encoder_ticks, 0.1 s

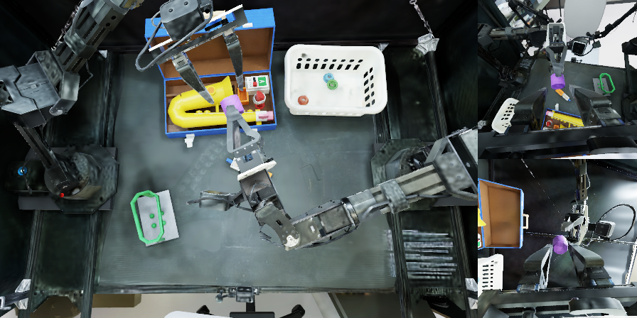R joints 20 13 -2 -95 87 0, 47 11 394, 90 42 8, -16 15 98, 31. L joints 34 22 -48 -61 109 81, 82 26 410, -74 -37 -57, -34 93 -15, 46. Camera -136 -5 860, 22 2 -98, -1 -100 -2
2278,2192,2020,966,3040,2048,31,2430,2296,1497,1358,3291,2968,46

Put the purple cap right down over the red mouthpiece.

2278,2192,2020,966,3040,2048,0,2465,2337,1390,1328,3342,2919,46
